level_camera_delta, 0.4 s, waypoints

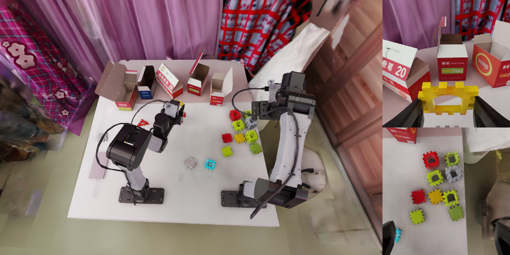R 290 650 408, 1 90 44, 100 0 -2, 98. L -63 816 557, 36 12 92, 93 1 -37, 50. Camera 944, 0 88 47, 100 0 0

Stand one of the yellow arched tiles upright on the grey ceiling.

R500500500 L507500510500501499496
